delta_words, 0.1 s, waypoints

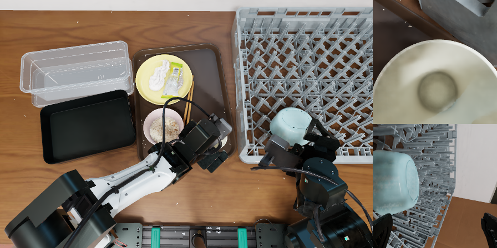R 286 602 173, 23 40 89, 13 -92 38, 91. L 69 734 196, 44 79 42, 68 1 -74, 91. Camera 786, 0 95 32, 100 0 0

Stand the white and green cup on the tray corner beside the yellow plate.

R left 1 up 11 away 1 tipaway 0 open 1 L right 4 up 4 away 3 tipright 1 close 1
